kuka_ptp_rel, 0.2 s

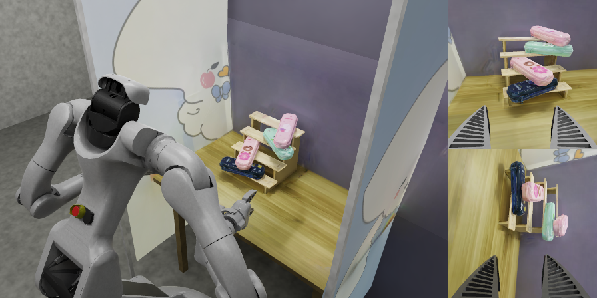R joints -75 -54 -46 -133 -63 -47 -2, 441 -114 185, 92 23 -31, 30 7 95, 68. L joints 94 10 -13 -127 -9 14 -20, 467 246 185, 91 -24 -34, -26 -97 0, 96. Base. Camera -521 -761 1215, 64 52 -56, 63 -77 0

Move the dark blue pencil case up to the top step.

R: GRIP(67.1)
L: GRIP(97.8)
SET_base({forward 9.5, left -1.0, turn_left 0.00})
